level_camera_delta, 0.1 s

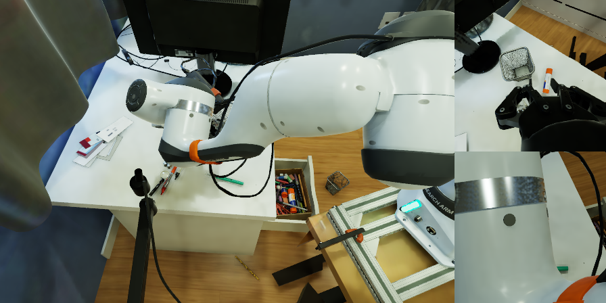R -39 674 551, 43 80 41, 60 9 -80, 53. Camera 800, 0 83 57, 100 0 0

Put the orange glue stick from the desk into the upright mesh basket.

R492522478492513502499
